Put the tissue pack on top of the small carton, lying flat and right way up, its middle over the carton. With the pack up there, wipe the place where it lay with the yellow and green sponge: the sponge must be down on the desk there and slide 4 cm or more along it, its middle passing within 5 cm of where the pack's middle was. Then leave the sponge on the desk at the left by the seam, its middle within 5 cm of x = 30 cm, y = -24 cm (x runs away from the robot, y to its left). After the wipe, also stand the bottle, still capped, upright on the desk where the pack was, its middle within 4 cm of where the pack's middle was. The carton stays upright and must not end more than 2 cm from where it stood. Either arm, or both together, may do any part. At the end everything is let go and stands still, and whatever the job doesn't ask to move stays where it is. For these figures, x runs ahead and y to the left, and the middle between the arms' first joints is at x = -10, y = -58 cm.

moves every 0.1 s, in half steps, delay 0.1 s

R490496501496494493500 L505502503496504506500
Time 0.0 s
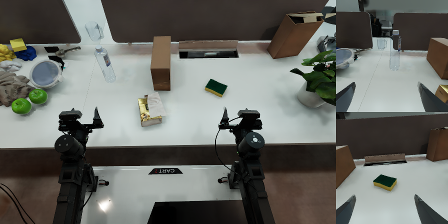C559 R568668355502506600600508498086 L414662353495500600600498505085

R479492505493488485500 L513504506493506511500
R465484510490480476500 L522502509489512518500
R460476512490474470500 L525498511489516523500
R456474513489472468500 L529498511487518525500
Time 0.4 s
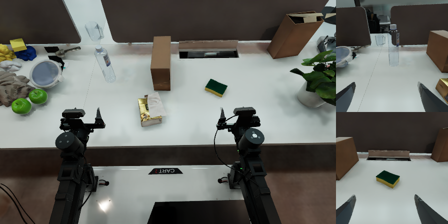C559 R564668356494513599600497506086 L415664354498507600600505502085

R454478514490470470500 L532502512486520528500
R453484516492470469460 L532504514486522528460
R451484519492468469460 L532504514488522527460
R450486521494468468462 L534504514490524527462
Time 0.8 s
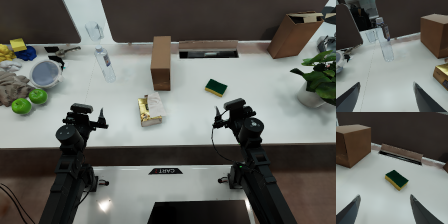C559 R555665359479524595595480526063 L420666357507518598597520489062

R448486522494468470481 L534504514490524527481
R446490522495466472492 L534506514490524527493
R447490524497466472500 L534506514491524524500
R445496525497464473500 L534508514491526524500
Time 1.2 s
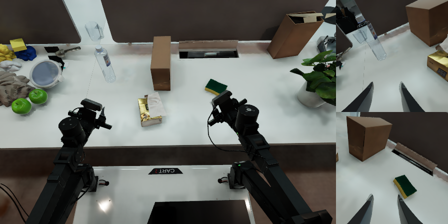C559 R547664363467533589584467543035 L425668359516527595592532476034

R443498526497462473500 L537508515491528524500
R441502524500462475500 L539510514493528523500
R438502523501462477500 L538512512493528523500
R436508524501462477500 L536512513495528523500
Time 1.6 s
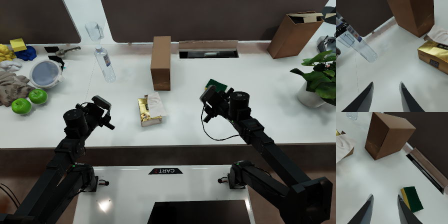C559 R535666369453545576562455564035 L432672362527539588580543457034

R436510524501460478500 L537512515494530521500
R436518522502460480500 L539514514496530520500
R434520522502458480500 L540514512496532520500
R433524521504458482500 L540516512496532520500
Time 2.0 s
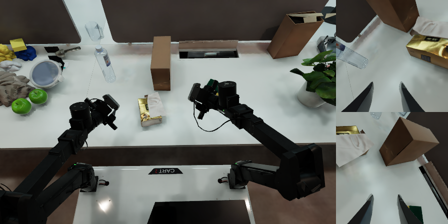C559 R523670374443553563538449577035 L438676365535548581565550442034

R432526519505458484500 L540518512498532518500
R435532514504460486500 L541522509498532518500
R436532511504460488500 L541520509498534518500
R459520503502474493500 L530508507501524510500
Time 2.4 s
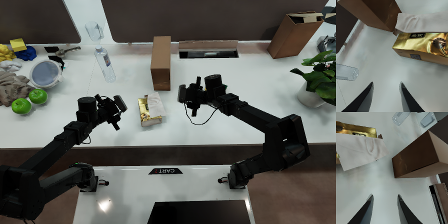C559 R511677378435559548512446583035 L444681367543556571546554430034

R465516501503478495500 L527510504501520508500
R463518502503478495500 L527512504498520507500
R460522501503476495500 L527512506500522506500
R475512500501484497500 L520504502501516504500
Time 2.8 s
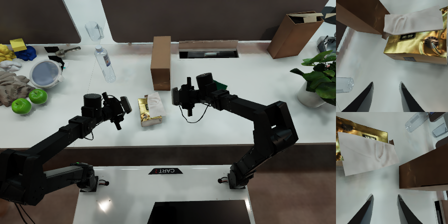C559 R504682379432562539497445583035 L448684368547560565534555424034

R478508499502486499500 L519502500501514504500
R478508499502488499500 L518500502501514502500
R478510499500488500500 L517504501499512503500
R481506500500488500500 L515504499501510502500
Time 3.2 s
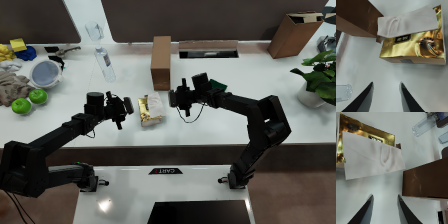C559 R501685379430563534490444582035 L451686369549562562528556422034

R483504499501490502500 L514504497501510502500
R482504498500490500500 L513502500500510500500
R482504498500490500500 L513500502500510500500
R485502499500490500500 L513498500500510500500
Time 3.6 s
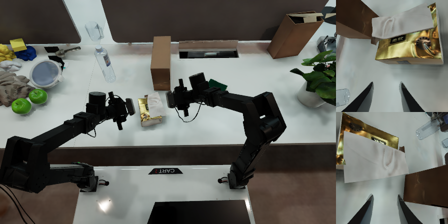C559 R498687379429564530485444581035 L452688369550564558523556420034

R490502497501494502500 L510498499500508500500
R494498496 L509498497
R494496496 L508496497
R494494496 L508496497
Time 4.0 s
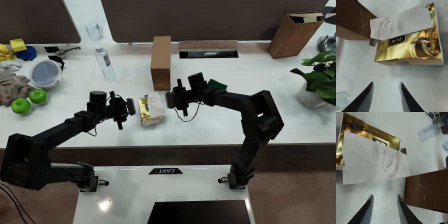C559 R497688379429564529482444581035 L453688369551564557520556419034

R495494497 L508496497
R495496497 L508496497
R497496497 L504496499
R497496499
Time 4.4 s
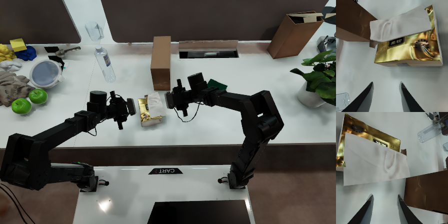C559 R497688379428563529482444581035 L453688369552564557520556419034

hold
hold
hold
R489520498 L507524502
R480544496500498500500 L514550504
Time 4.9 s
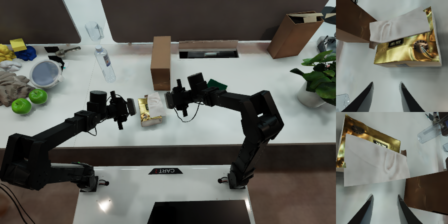C559 R496688379428563528482443580035 L454688369553564556519555419034

R473566494 L520568504
R473570496499498498500 L520568510504500501500
R463548496 L524544515
R456528496 L529520516506496498500
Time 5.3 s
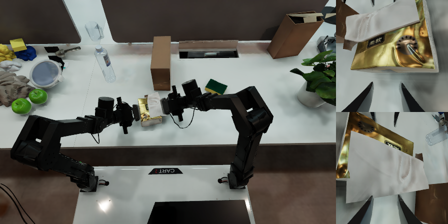C559 R491698377427563526480444580035 L458701369554565554517554418034

R458514495 L532504514504496499500
R465508497 L532502514
R475506494 L526498508
R478504486 L523494499503504495500
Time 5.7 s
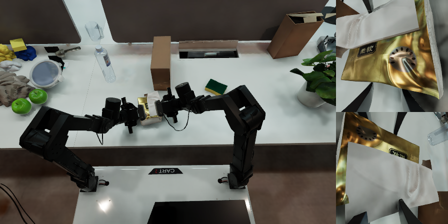C559 R486701378429564530482443580035 L461703372550565557519556419034

R479482482495492504500 L523470494502508493500
R478460480495492504500 L523448494501508491500
R480442479497492503500 L523432494501508491500
R480428486499492504500 L523420501505508490500
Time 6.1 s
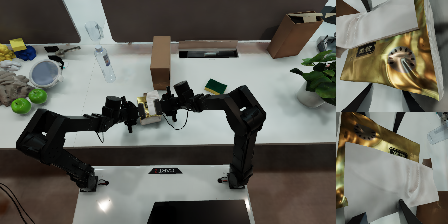C559 R486698378430565530482444581035 L461700371548567557519555419034

R480454484497492505500 L523446499503508490500
R479478482498490507500 L524470496503508490500
R479492482498490507500 L524482496503508490500
R480490484498490507500 L523480499503508490500
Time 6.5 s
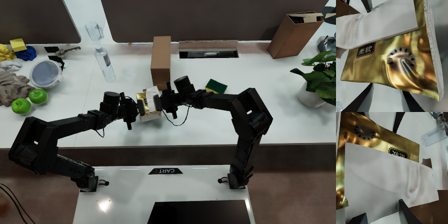C559 R486691378431566530482444581035 L461694372548567557519555419034

R479490482498490507500 L523480499503508490500
R479490482498490507500 L523480499505508490500
R480490484498490507500 L523482499506508492500
R480490484498490507500 L523482501506508492500
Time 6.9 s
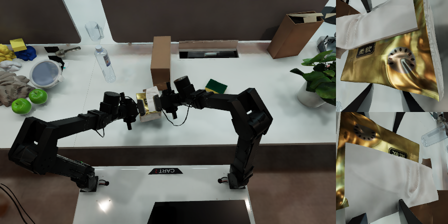C559 R486692378431566530482444581035 L461694372548567556519555419034

R486462490498494507500 L526452508506510492500
R488432496498496507500 L530424515505514490500
R493402504498500507500 L534394524505516490500
R496392506498500507500 L537382523505520490500
R498392501496500508500 L540380518502522489500
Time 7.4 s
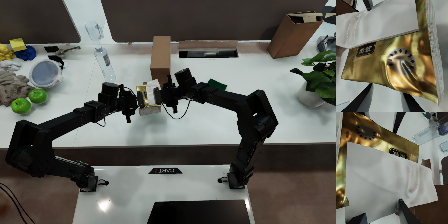C559 R487680381432565533485443581035 L462682376549567556517556419034

R498392501496500506500 L541382516502522489500
R498396507494502506500 L543386521501522489500
R500402513493502504500 L545390527501524489500
R499424523494500506500 L546414535498524488500
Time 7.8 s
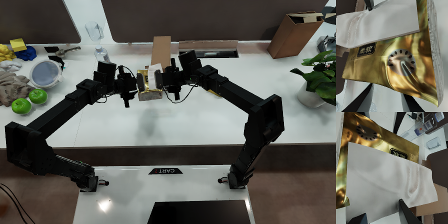C559 R490659386434564538491442581035 L465662383552566554512557419034

R498448532496496506500 L546436541499520490500
R497476541493494504500 L544464548499518490500
R496484546493492504500 L543472553499518490500
R494494551496492506500 L542482555501516489500
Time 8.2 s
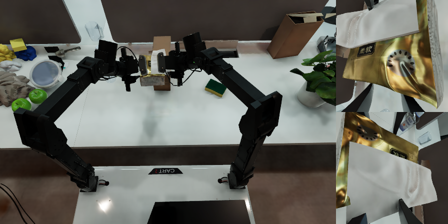C559 R494650397436565541495443582035 L468652394554567551509556418034

R495500553497490505500 L542490555501514489500
R495504553497490505500 L541492558501514489500
R495504554498490507500 L543492557501514489500
R495504553496492508500 L540494556501514491500
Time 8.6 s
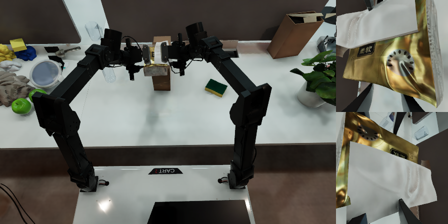C559 R497650410437565542495443582035 L471653408556566550507556417034

R492506551496492506500 L540494554499514492500
R487504525497490505500 L533492529499512492500
R487508517497490505500 L532496521499512492500
R488504521497490505500 L534496524499512492500
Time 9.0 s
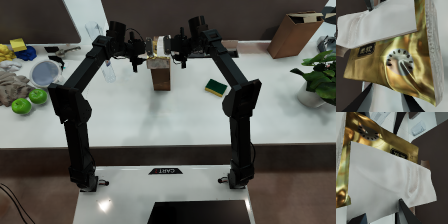C559 R499651421437565542496443582035 L473654419556567549506556417034

R489508525497492505500 L534498526501512491500
R486510509496490506500 L531500511499512492500
R482512498496490506500 L527502499499510492500
R481514494497490505500 L526504495499510492500
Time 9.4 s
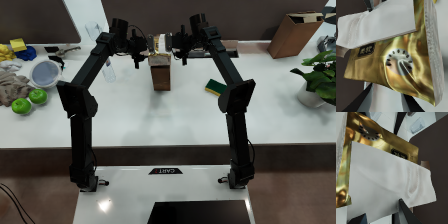C559 R500653427437565542496443582035 L475656425557567548505556417034

R481516494497492505500 L526508495501510491500
R481516494499492504500 L527508497501510491500
R482512496500492506500 L527504497501510491500
R484510495500492506500 L528502497501510491500
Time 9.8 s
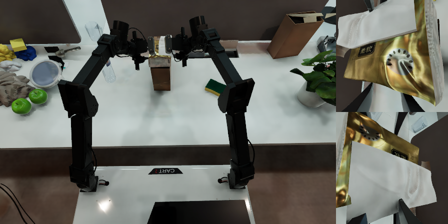C559 R500657427436565541496444583035 L475659426557567548505555417034

R485512492499492504500 L528504495501510491500
R484510491497494505500 L529502492501510491500
R484506491497494503500 L528498490501510491500
R483504489497494503500 L528494488501510491500
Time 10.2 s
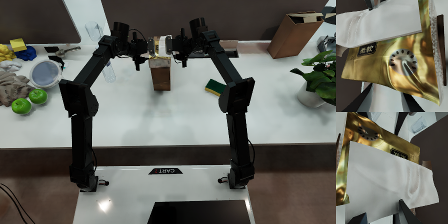C559 R500658428435564542496443582035 L475661427557566548506556417034

R483504487497494503500 L528492488499510492500
R483504489497494503500 L527492487499510492500
R483504489497494503500 L527492487499510492500
R483504487497494503500 L525492487499510492500
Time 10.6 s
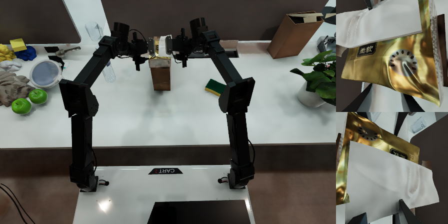C559 R500658428435564542496443582035 L475661427557566548506556417034

R483504487497494503500 L525492487499510492500
R483504489497494503500 L525492487499510492500
R496504489497494503500 L513492487500510494500
R509504489497494503500 L499492485500510494500
R528504490496494501500 L478494486500508494500
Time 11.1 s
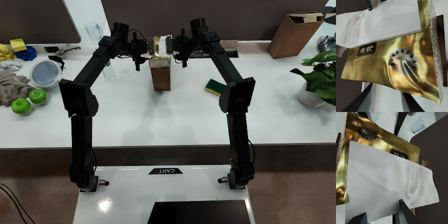C559 R500658428435563541496443582035 L475661427559565547505556417034

R546504493 L458496489
R563510500495502497500 L439488495497492499500
R573510505495504497500 L429480497496480501500
R581518508493508498540 L422478493492470501540
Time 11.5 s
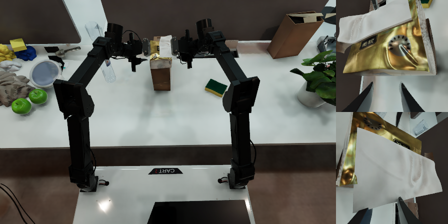C559 R505659426432563537494444583035 L472660424565562544504555416034

R582524504491510499540 L420478489489462498540
R581528502490512501537 L420484487488456496537
R578526501492510501518 L418486490488454496518
R578526499491512503507 L420488489490452495507
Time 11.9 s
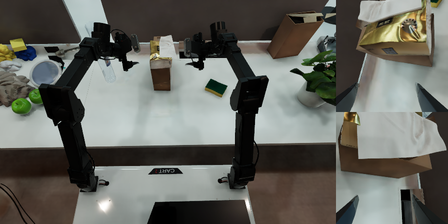C559 R520664427433564537501450587081 L460654420559562552523548416080

R577528497491512503500 L422492487490452495500
R576528493489514504500 L423496486489452493500
R575528491489514504500 L423496486490452491500
R575528489489514504500 L423500486490452491500
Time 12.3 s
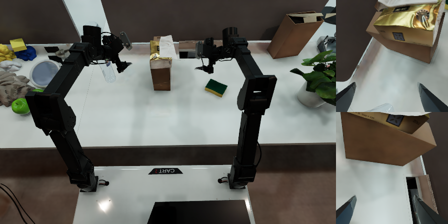C559 R533669426433564537508457590084 L450651416550562560546540421084

R574530488489514504500 L425500485492452490500
R575532483487516506500 L429504484492452490500
R573532479487516506500 L428506482494452489500
R571530478487516506500 L428508482494452489500
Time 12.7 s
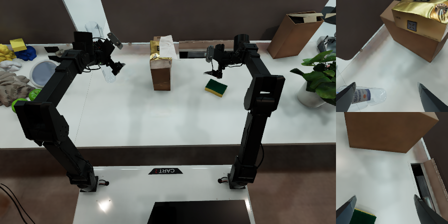C559 R544674424433564538517464592084 L442651412542561567564532430084

R570530476485516507500 L427510485496452489500
R566530471486518509500 L430512486498454488500
R565532467486518509500 L430512486497454486500
R564530466487518511500 L432514487497452486500
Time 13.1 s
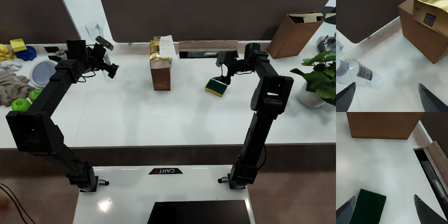C559 R557681418433563539529474592084 L433652407531558575583521449084

R564530466487518511500 L433516489499452485500
R562532460485518511500 L432520493499452485500
R560532459485518511500 L432522498501452485500
R539518472490512508500 L448514501501466491500
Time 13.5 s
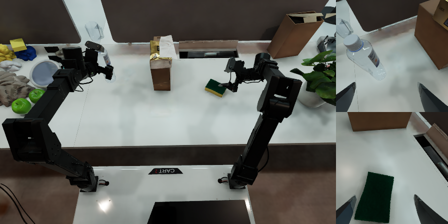C559 R568687412432561541540484590084 L425655405521556580595510469084

R533516472492512507500 L452514508502470493500
R530516469492512507500 L454518514503470495500
R533520468490512508500 L450524515501468496500
R529514480493508504500 L457518510499476498500
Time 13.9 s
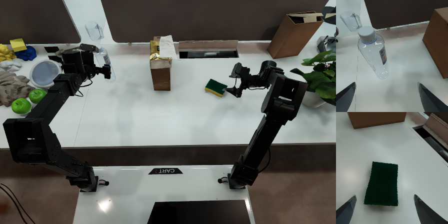C559 R573690407431559543547491588084 L421657406514553583598502481084

R521510482495508504500 L464516512498482501500
R516512480493506504500 L467518515499484503500
R518512479493508504500 L470520517499484503500
R519510481492508503500 L467512515501484504500
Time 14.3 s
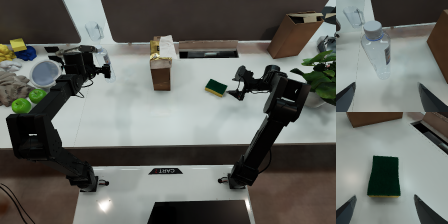C559 R576692404431557544551495586084 L419660408512553584599499486084

R517510482494506502500 L469510515499484504500
R518508483494506502500 L468512513499484504500
R515510482494506502500 L468512513499484504500
R516510484494506502500 L468510513499486504500
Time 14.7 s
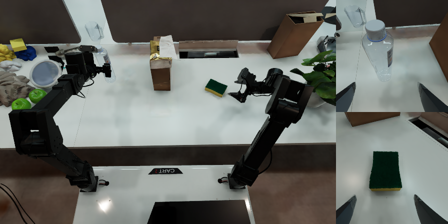C559 R578693402432557546554497584084 L419662411511553584599498488084

R511506490 L469508508499486504500
R508504493 L472504503500488506500
R506504492 L471502501500488506500
R506504492 L473504501500488506500
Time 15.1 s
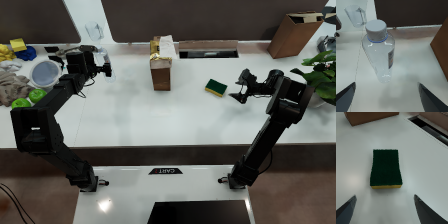C559 R579694401432557546555498583084 L418663412511553584599497489084

R508502493 L473504501497488505500
R504502494 L471504501497488505500
R503502495 L478506499497490505500
L489504499
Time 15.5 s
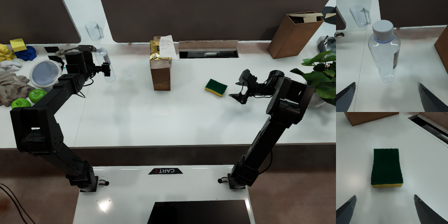C559 R580694400432557546556499583084 L416663412507553585600499493084

R501504497 L496504499
R502504499 L497504499
hold
hold
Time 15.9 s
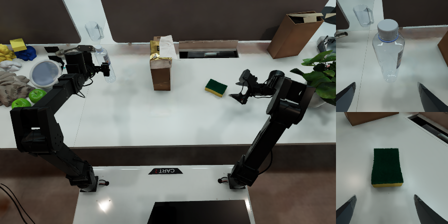C559 R580694400432557546556500583084 L415663412504553585600500495084

hold
hold
R487516511
R473532520
R461544528
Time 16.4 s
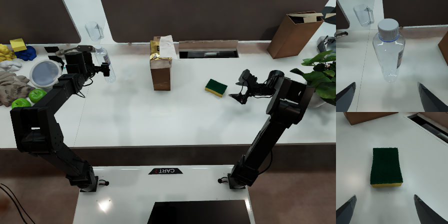C559 R579695401432558546556499583084 L415663412504553585600500495084

R458546531
R458534533
R460524532
R462518530
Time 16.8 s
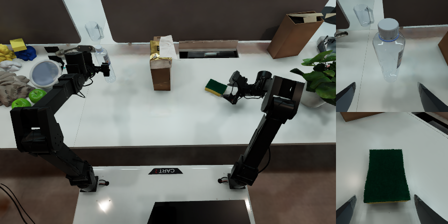C559 R571702406432558545555500583084 L415663412504553584600500495084

R463518527
R477514518
R491506510501500502460
R501502504501500502460
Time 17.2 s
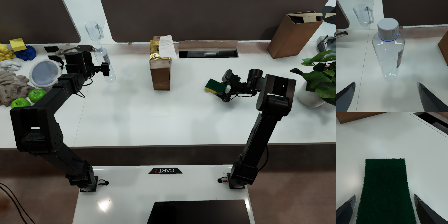C559 R565705410432558545555500583078 L415663412504553584600500495084

R501502502501500502472
R499500503501500502486
R499500503501500502486
R501500502503500501486
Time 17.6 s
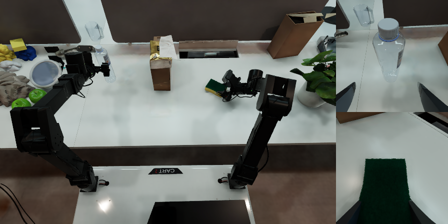C559 R565705410432558545556500583058 L415663412504553584600500495084

R497484499
R494470494
R490454489
R489446487
